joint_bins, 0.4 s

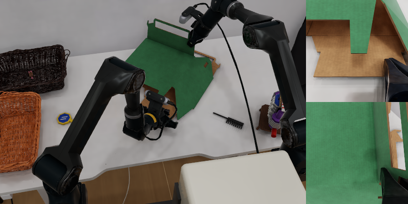R joints 6 146 -126 22 57 -53, 557 -178 139, 23 34 -91, 75 -65 -6, 2. L joints -46 149 -56 -6 -59 -1, 332 -34 21, 64 -55 -54, -65 -76 1, 0. Camera -399 157 989, 63 -12 -77, -19 -98 0

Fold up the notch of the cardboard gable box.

128 128 128 128 128 128 0 128 132 129 128 130 128 0
